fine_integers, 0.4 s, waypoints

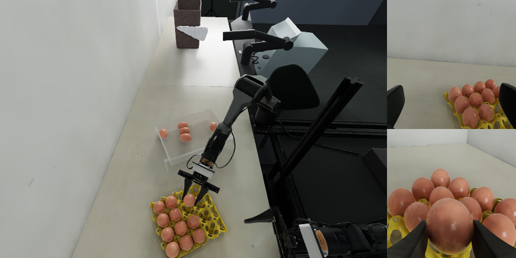R 352 155 83, 39 87 -30, 91 -40 2, 42. L 185 309 224, 99 8 -12, 9 -99 5, 98. Camera 330 399 736, 3 -66 -75, -100 -5 0
35193,15481,8274,-17709,-11751,-13201,4177,18491,30943,22376,-23353,-1579,-20665,9820

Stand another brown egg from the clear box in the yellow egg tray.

35457,16678,7053,-17470,-11563,-13181,3168,18497,30925,22370,-23371,-1599,-20679,9820
